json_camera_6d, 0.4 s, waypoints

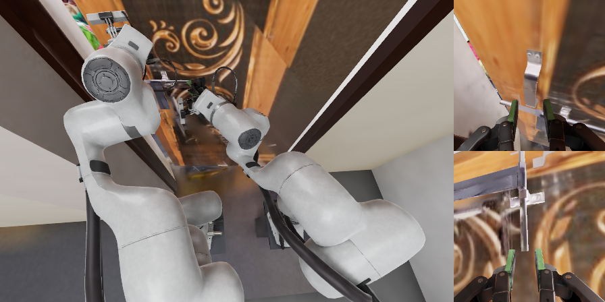R -130 -236 697, -57 -60 56, 3 -70 -71, 30. L -294 -283 587, -29 -49 82, 94 -28 17, 37. Camera 1610, 4 -42 -91
{"right": {"position": [-0.130, -0.236, 0.697], "rotation": [-0.822, 0.387, -0.418, 0.033, -0.700, -0.713], "gripper": 0.030}, "left": {"position": [-0.294, -0.283, 0.587], "rotation": [-0.145, -0.823, -0.549, 0.945, -0.280, 0.170], "gripper": 0.037}}

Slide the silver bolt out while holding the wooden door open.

{"right": {"position": [-0.157, -0.260, 0.722], "rotation": [-0.823, 0.387, -0.416, 0.031, -0.700, -0.713], "gripper": 0.030}, "left": {"position": [-0.307, -0.302, 0.623], "rotation": [-0.145, -0.824, -0.547, 0.945, -0.279, 0.170], "gripper": 0.037}}
